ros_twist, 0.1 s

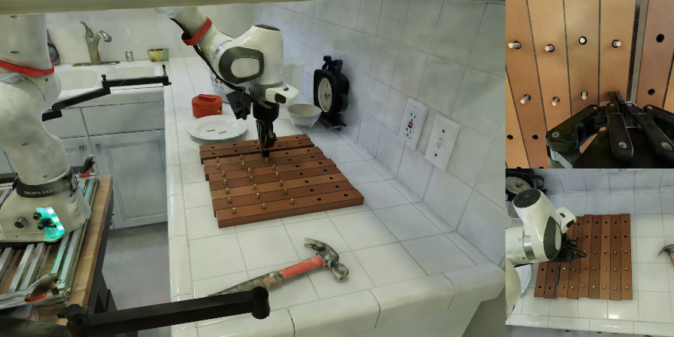R 573 34 35, 0 0 -100, -1 100 0, 5. Camera 344 -796 500, 19 83 -52, 97 -23 0

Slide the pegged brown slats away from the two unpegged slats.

twist: {linear: {x: 0.004, y: -0.048, z: 0.000}, angular: {x: 0.00, y: 0.00, z: 0.00}}
gripper: {position: 0.000}
